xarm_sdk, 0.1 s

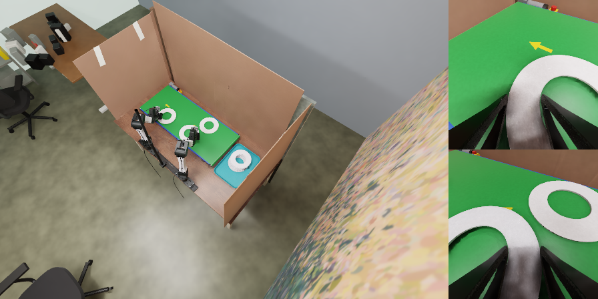R 408 -2 77, 67 44 -60, 55 -83 0, 49. L 323 455 74, 67 39 -63, 52 -85 3, 51. Camera -278 -984 2001, 34 30 -89, 66 -75 0
right.set_servo_cartesian([408.0, -1.9, 77.3, -180.0, -53.1, 33.4])
right.set_gripper_position(448)
left.set_servo_cartesian([322.8, 455.1, 74.5, 177.4, -50.7, 33.6])
left.set_gripper_position(466)

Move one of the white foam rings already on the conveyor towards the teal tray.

right.set_servo_cartesian([406.1, -2.7, 74.3, -179.6, -52.5, 33.1])
right.set_gripper_position(408)
left.set_servo_cartesian([319.9, 454.4, 71.4, 178.0, -49.9, 32.9])
left.set_gripper_position(425)
